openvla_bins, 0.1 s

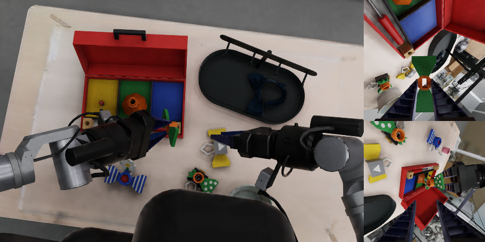R 87 36 1049, -78 -3 63, -62 12 -77, 41. L -38 15 1104, 63 -22 74, 23 -86 -45, 27. Camera 1222, 0 -18 -98

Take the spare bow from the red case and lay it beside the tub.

121 131 124 127 119 125 102 127 132 126 123 136 118 0
